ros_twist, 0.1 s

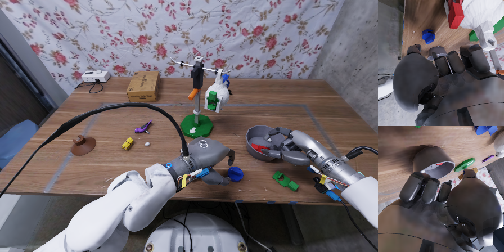R 437 -223 100, 35 71 -61, -92 39 -7, 41, tips -43 -135 237, -42 -186 237, -13 -138 139, 5 -143 129, 24 -148 124. L 347 -82 94, 6 -43 -90, 95 -27 19, 36, tips -59 145 226, -57 189 226, -25 148 130, -6 152 122, 12 163 111. Camera 111 24 538, 69 1 -73, 0 -100 -1

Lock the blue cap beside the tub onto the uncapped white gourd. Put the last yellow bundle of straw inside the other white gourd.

right_twist: {linear: {x: -0.094, y: 0.145, z: 0.034}, angular: {x: -0.17, y: 0.12, z: -0.01}}
right_gripper: {position: 0.044}
right_thumb: {thumb_x: 0.000, thumb_y: 0.000, thumb_z: 0.000}
right_index: {index_x: 0.000, index_y: 0.000, index_z: 0.000}
right_middle: {middle_x: 0.000, middle_y: 0.000, middle_z: 0.000}
right_ring: {ring_x: 0.000, ring_y: 0.000, ring_z: 0.000}
right_little: {little_x: 0.000, little_y: 0.000, little_z: 0.000}
left_twist: {linear: {x: -0.028, y: 0.108, z: -0.005}, angular: {x: -0.08, y: 0.05, z: 0.16}}
left_gripper: {position: 0.038}
left_thumb: {thumb_x: 0.000, thumb_y: 0.000, thumb_z: 0.000}
left_index: {index_x: 0.000, index_y: 0.000, index_z: 0.000}
left_middle: {middle_x: 0.000, middle_y: 0.000, middle_z: 0.000}
left_ring: {ring_x: 0.000, ring_y: 0.000, ring_z: 0.000}
left_little: {little_x: 0.000, little_y: 0.000, little_z: 0.000}
